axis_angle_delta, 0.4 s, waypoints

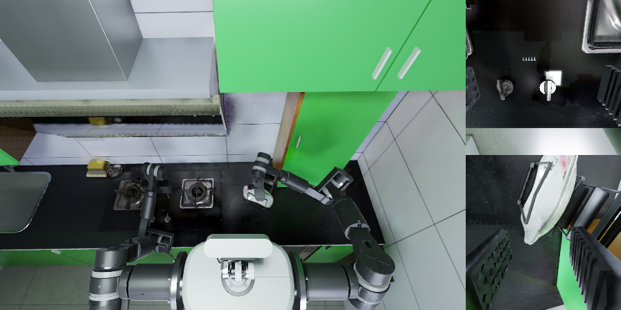R 453 -118 292, 25 -12 -96, 97 3 25, 40. L 478 420 173, -3 1 -100, 0 -100 -1, 80. Camera -94 2 1419, 56 1 -83, 0 -100 -2

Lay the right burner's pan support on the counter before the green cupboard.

right position: -1.7 -0.2 4.9; rotation: 0.13 0.55 0.83 27.5; gripper: 4.0
left position: 0.0 0.0 0.0
